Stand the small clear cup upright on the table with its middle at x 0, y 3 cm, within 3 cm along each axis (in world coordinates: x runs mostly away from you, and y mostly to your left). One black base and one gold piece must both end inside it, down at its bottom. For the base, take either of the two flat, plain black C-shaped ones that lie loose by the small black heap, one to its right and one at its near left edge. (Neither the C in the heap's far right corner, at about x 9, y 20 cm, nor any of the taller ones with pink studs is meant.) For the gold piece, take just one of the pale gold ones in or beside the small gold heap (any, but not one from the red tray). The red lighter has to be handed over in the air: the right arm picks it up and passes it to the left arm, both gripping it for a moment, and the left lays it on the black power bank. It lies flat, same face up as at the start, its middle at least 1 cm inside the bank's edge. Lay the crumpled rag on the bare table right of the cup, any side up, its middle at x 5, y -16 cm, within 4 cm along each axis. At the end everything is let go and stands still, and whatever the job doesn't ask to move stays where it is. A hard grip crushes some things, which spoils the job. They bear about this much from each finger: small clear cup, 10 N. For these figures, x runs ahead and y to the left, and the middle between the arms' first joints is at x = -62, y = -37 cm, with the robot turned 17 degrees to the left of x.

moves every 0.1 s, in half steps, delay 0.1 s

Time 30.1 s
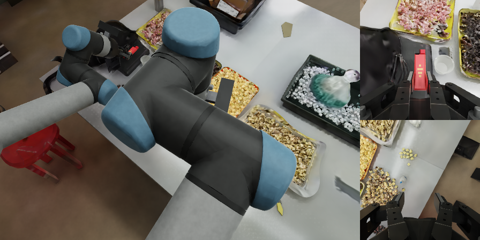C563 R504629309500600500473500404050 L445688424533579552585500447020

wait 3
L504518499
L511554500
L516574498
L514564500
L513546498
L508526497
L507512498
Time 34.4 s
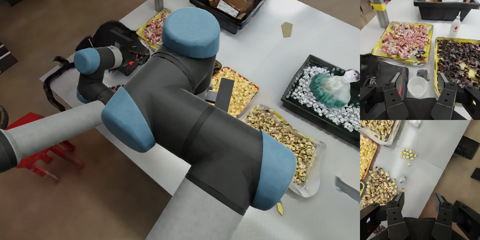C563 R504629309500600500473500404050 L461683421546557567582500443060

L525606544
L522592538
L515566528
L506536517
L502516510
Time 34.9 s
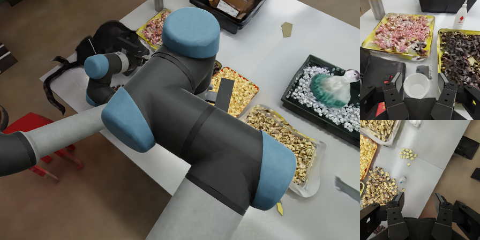C563 R504629309500600500473500404050 L465695426546558567582500443060

L500504506
L499500504
L499498504
L499496504
hold
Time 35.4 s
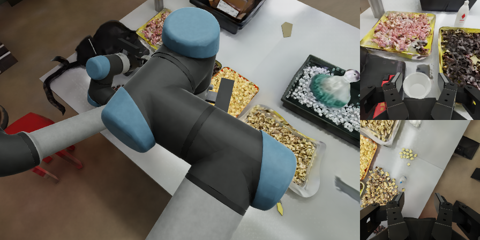C563 R504629309500600500473500404050 L465697427546557567582500443060

hold
hold
hold
hold
L501500499500500500487
L501500499500500500487
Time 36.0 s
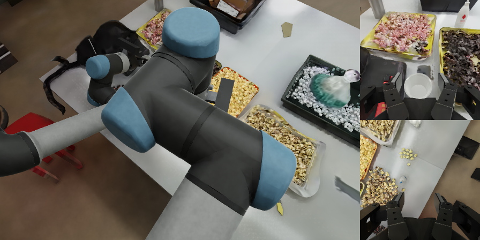C563 R504629309500600500473500404050 L465697427546557567583500444060

L503502500500500500487
L503504503
L504506504
L504508504
L504508504
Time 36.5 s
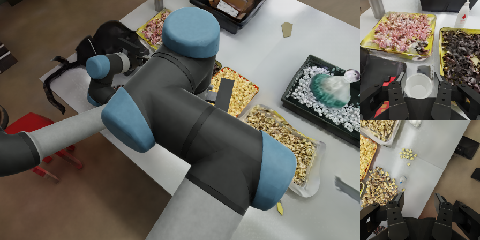C563 R504629309500600500473500404050 L465697427546557568583500444047

L504508504
L504508504
L504508504
L504508504
L504508504
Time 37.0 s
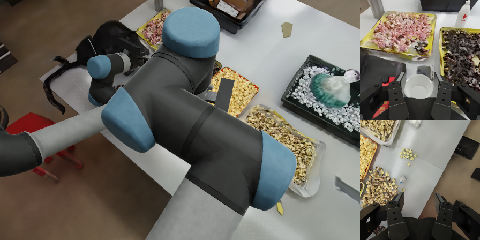C563 R504629309500600500473500404050 L465698428546557568583500444047

L504508504
L504508504
L503508506
L503508506
L503508506
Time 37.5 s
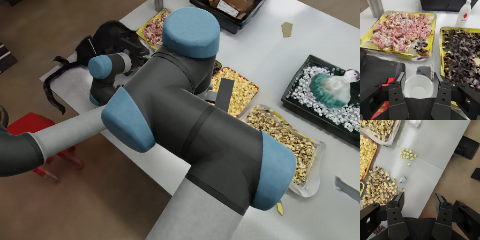C563 R504629309500600500473500404050 L466699428546557568583500444047

L501506504
L503506503
L501504501
hold
hold
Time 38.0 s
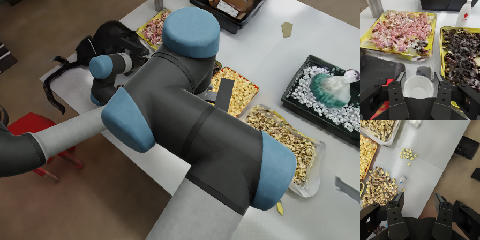C563 R504629309500600500473500404050 L466699429546557568583500443047

hold
L500502500500500500494
L500502500500500500494
L500502500500500500494
hold
hold
